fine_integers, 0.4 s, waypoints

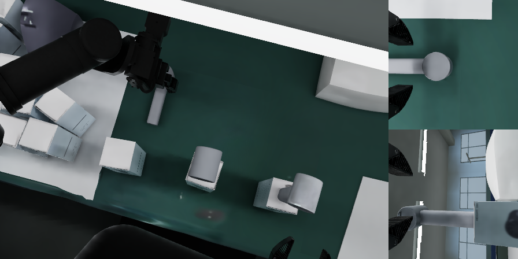R 134 -222 279, 97 -10 21, 10 99 0, 62. L 433 192 92, 13 0 -99, 2 -100 0, 62. Camera 159 12 964, 20 6 -98, 27 -96 0
13434,-22204,27945,709,13613,-839,6250,43254,19211,9197,-31329,-367,-2015,6222

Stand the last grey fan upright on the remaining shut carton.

13429,-22196,27937,720,13618,-839,6355,43721,19234,5097,-31326,-388,-2002,6286
